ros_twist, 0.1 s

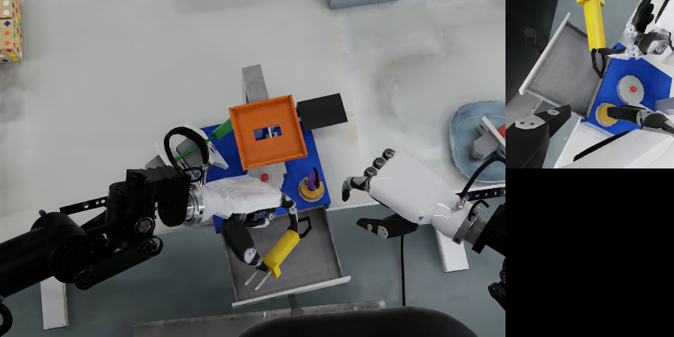R 331 -120 160, -9 68 -72, 77 51 38, 34, tips -15 117 192, -16 177 201, -26 128 150, -48 134 144, -69 139 137. L 286 -11 144, -67 -58 -47, 73 -64 -26, 68, tips 57 112 194, 58 200 201, 60 136 146, 80 139 136, 101 145 128. Camera 95 35 1181, 29 -1 -96, -5 -100 0

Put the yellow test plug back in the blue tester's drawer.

right_twist: {linear: {x: 0.000, y: 0.000, z: 0.000}, angular: {x: 0.00, y: 0.00, z: 0.00}}
right_gripper: {position: 0.039}
right_thumb: {thumb_x: 0.000, thumb_y: 0.000, thumb_z: 0.000}
right_index: {index_x: 0.000, index_y: 0.000, index_z: 0.000}
right_middle: {middle_x: 0.000, middle_y: 0.000, middle_z: 0.000}
right_ring: {ring_x: 0.000, ring_y: 0.000, ring_z: 0.000}
right_little: {little_x: 0.000, little_y: 0.000, little_z: 0.000}
left_twist: {linear: {x: -0.036, y: 0.005, z: -0.002}, angular: {x: 0.05, y: -0.52, z: -0.47}}
left_gripper: {position: 0.051}
left_thumb: {thumb_x: 0.000, thumb_y: 0.000, thumb_z: 0.000}
left_index: {index_x: 0.000, index_y: 0.000, index_z: 0.000}
left_middle: {middle_x: 0.000, middle_y: 0.000, middle_z: 0.000}
left_ring: {ring_x: 0.000, ring_y: 0.000, ring_z: 0.000}
left_little: {little_x: 0.000, little_y: 0.000, little_z: 0.000}
